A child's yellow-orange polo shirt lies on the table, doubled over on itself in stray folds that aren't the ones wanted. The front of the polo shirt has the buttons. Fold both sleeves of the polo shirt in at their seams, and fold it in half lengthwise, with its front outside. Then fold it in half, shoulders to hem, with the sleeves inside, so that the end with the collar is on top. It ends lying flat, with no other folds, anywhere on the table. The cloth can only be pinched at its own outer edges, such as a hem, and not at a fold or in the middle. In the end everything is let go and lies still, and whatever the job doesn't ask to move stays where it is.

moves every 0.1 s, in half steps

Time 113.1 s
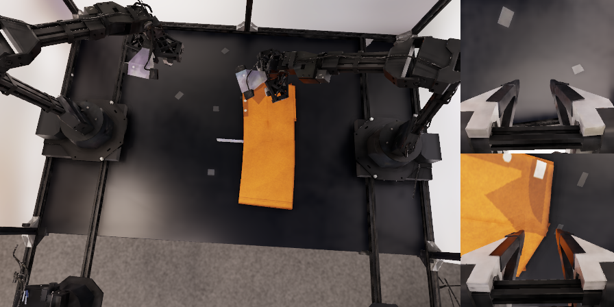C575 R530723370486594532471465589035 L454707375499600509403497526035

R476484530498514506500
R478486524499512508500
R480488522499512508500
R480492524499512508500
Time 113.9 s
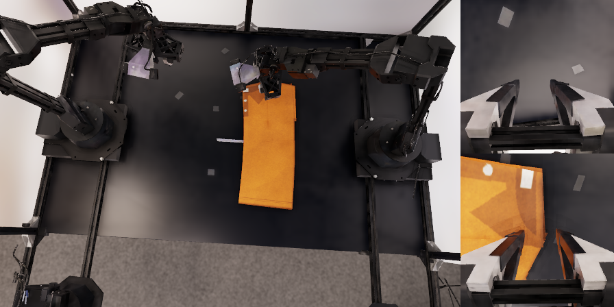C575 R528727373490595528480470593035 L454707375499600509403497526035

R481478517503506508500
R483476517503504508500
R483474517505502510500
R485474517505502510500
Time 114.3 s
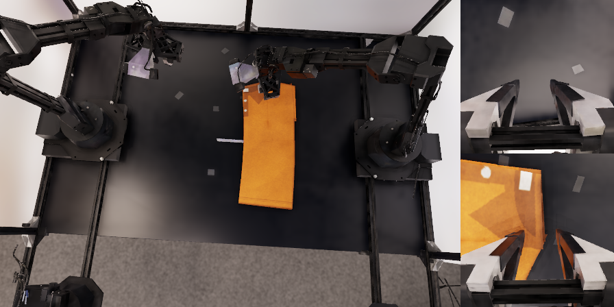C575 R527727373490595528481471594035 L454707375499600509403497526035

R485476515505502508500
R487476513503502508500
R491480511502502506500
R494484504
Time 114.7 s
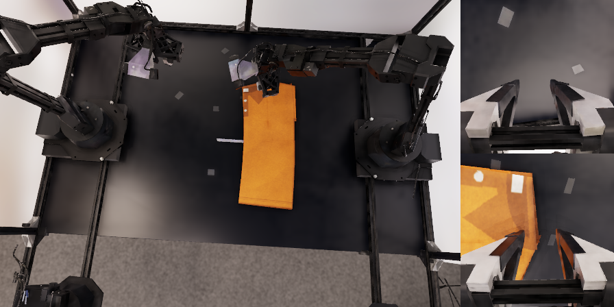C575 R526726375488595529483469594035 L454707375499600509403497526035

R496488504
R498494502
hold
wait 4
R492510495500490504500
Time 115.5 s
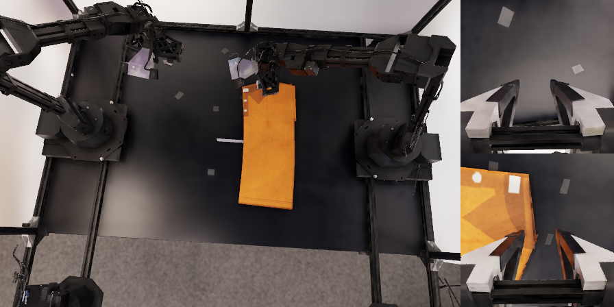C575 R525724375486595530483468593035 L454707375499600509403497526035

R485520493498482506500
R489520493498484504500
R503528492498492500500
R511534491
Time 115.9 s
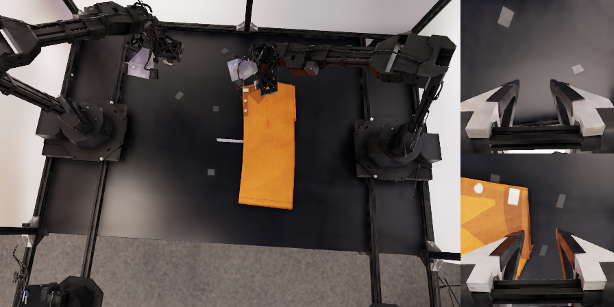C575 R522724376479593530478466591035 L454707375499600509403497526035

R515538491496500494500
R516538493495500492500
R517542491495500492500
R517542489497498492500
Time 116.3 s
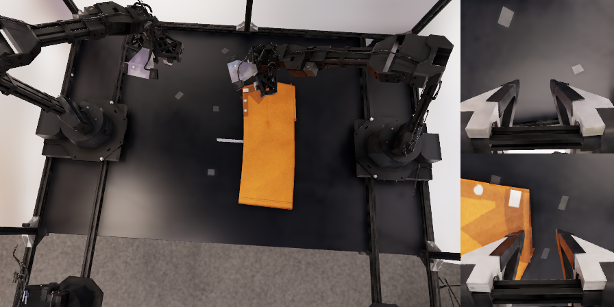C575 R522726376479593529477466591035 L454707375499600509403497526035

R517538489498498494500
R519538489496500494500
R521540486495500492500
R521538486495500492500
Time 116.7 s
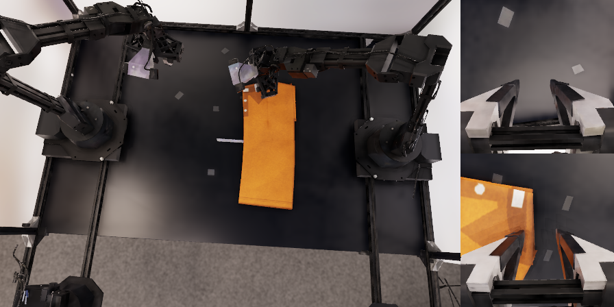C575 R523728375479593529477466591035 L454707375499600509403497526035

R519534489495500492500
R517530489496500494500
R515526491496500494500
R515526491496500494500
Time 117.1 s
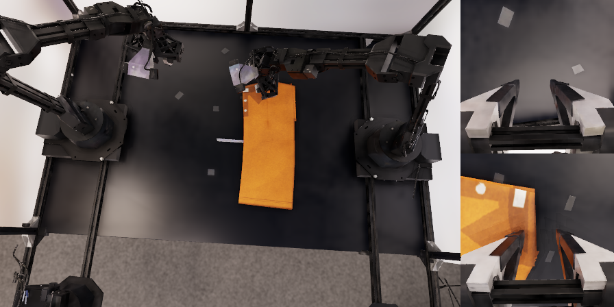C575 R523729375479593529477466591035 L454707375499600509403497526035

R517526491497500492500
R514520493498500494500
R510516493
R508512495
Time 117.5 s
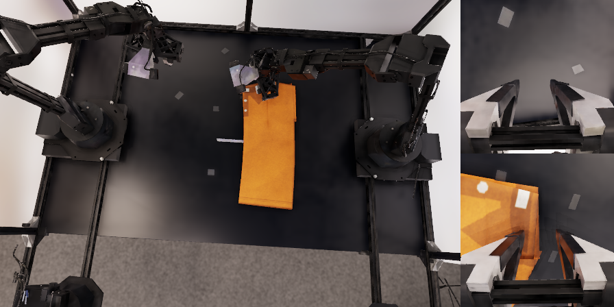C575 R524731375480594529477467592035 L454707375499600509403497526035

R508512495
R508510495
R508510495
R508510495
R508512495
R508512495
R508510495
R508510495
R508512495
R504510498
R498506502
R498506502
R498506500498500496488
R500506498500500498488
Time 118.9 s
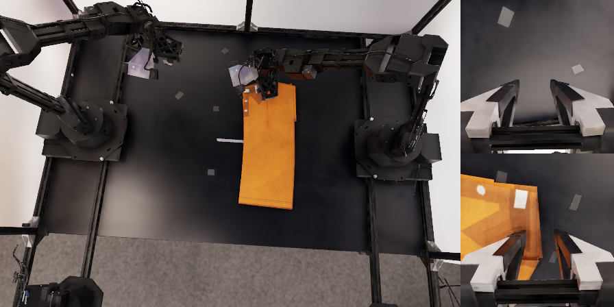C575 R523731374481594528477468592027 L454707375499600509403497526035

R500506500500500498492
R500504504
R502504504
R502504504
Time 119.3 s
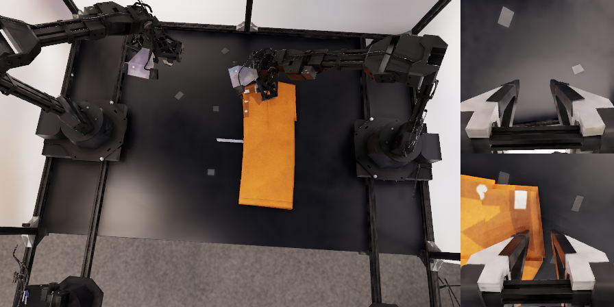C575 R523731374481594528477468592023 L454707375499600509403497526035

R502504504
R502504504500500498477
R502504504500500498477
R500502504500500500488
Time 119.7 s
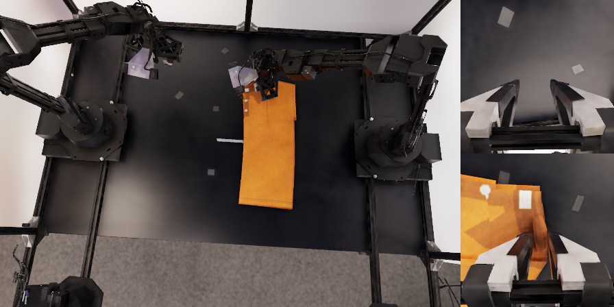C575 R524731374481594528476468592013 L454707375499600509403497526035

R500502504500500500488
R500500504500500500488
R500500504
R500500504
R500500504
R500500504
R500500504
R500500504
R500500504
R500500504
R500500504
R500500504
R500500504
R500500504
R500500504
R500470500506502496490
R502438496511502491490
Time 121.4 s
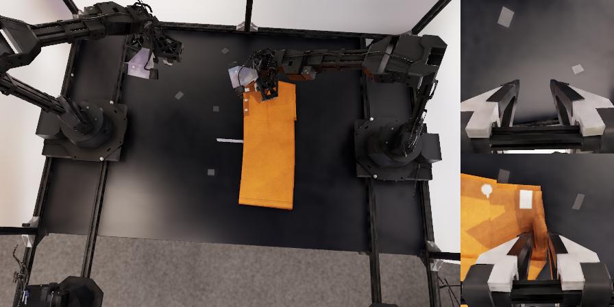C575 R525731374485595529476468592012 L454707375499600509403497526035

R497398484519502487490
R482362471525500490490
R472346454529500492490
R474348444529500492490
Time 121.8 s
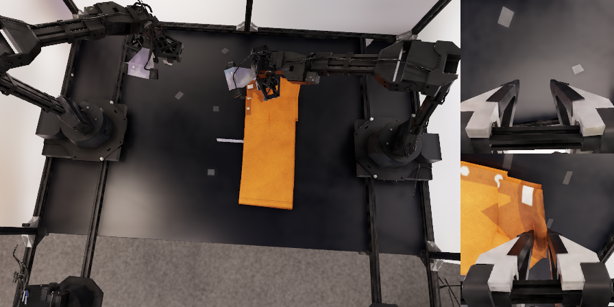C575 R527717371496592538475462589012 L454707375499600509403497526035

R475354434529504492490
R478362423530506494490
R477372409530508496490
R477380401530508496490
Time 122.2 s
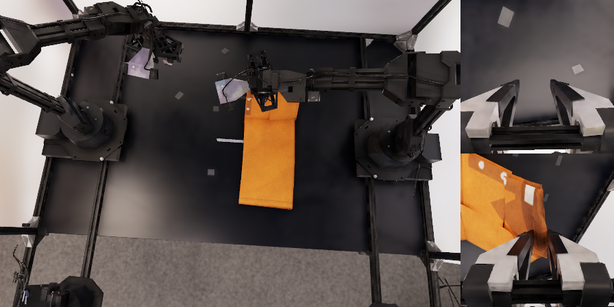C575 R525696356507584554475449582012 L454707375499600509403497526035

R481402405526508498490
R481422413522508500490
R486440419520508501490
R486456447514506503490
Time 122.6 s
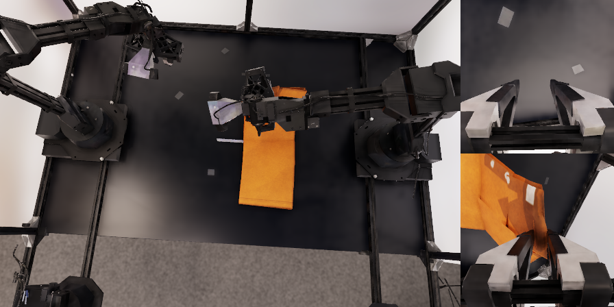C575 R523686342513576563478440577012 L454707375499600509403497526035

R488466441514506503490
R487468433516508503490
R486466417520508502490
R485470435514502503490
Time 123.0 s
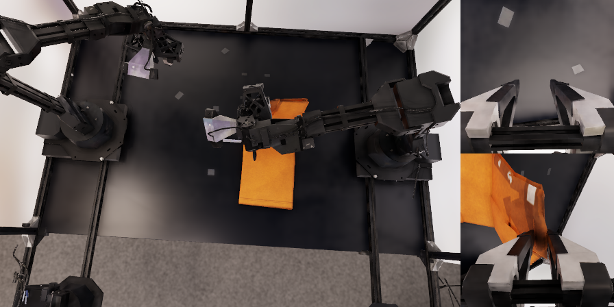C575 R522683332518570569480434573012 L454707375499600509403497526035

R487478435514504505490
R489482431517508507490
R488486417519508507490
R489484433512502505490
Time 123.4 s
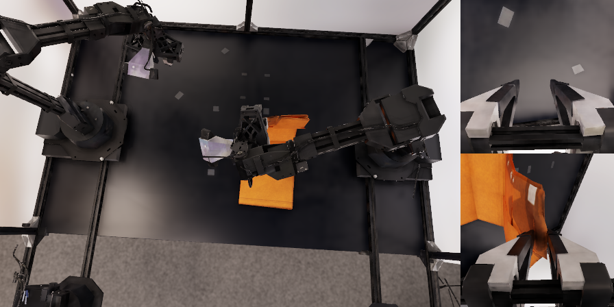C575 R521684321522564573483429568012 L454707375499600509403497526035

R489490435513504507490
R489496433515508509490
R490504421519510509490
R491496436513504507490
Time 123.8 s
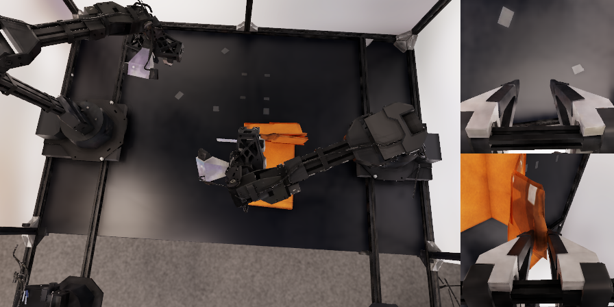C575 R520687310526558577487423563012 L454707375499600509403497526035

R493502436509504509490
R491508434507508514490
R490518425507510514490
R494508440503506512490
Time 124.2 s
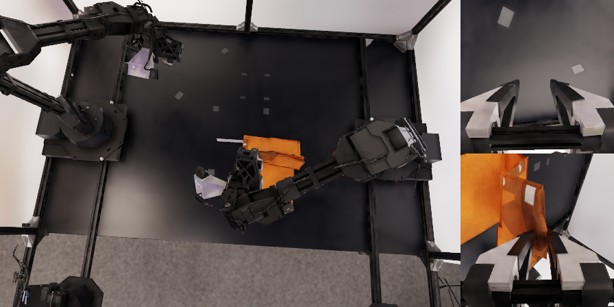C575 R519692301528556578492420560012 L454707375499600509403497526035

R496514440503506512490
R494522440503508516490
R493532432503510518490
R496516446501504514490
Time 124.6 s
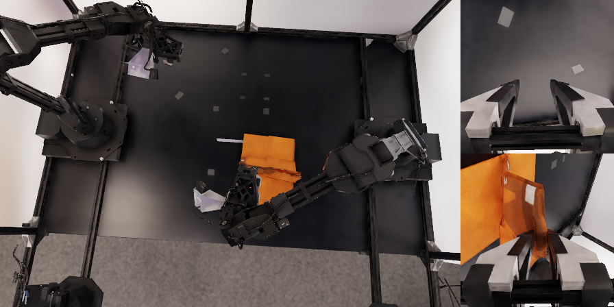C575 R518699292530556578499419558012 L454707375499600509403497526035

R496520450501504514490
R494530450501506516490
R494544444503508518490
R495522454501504516490
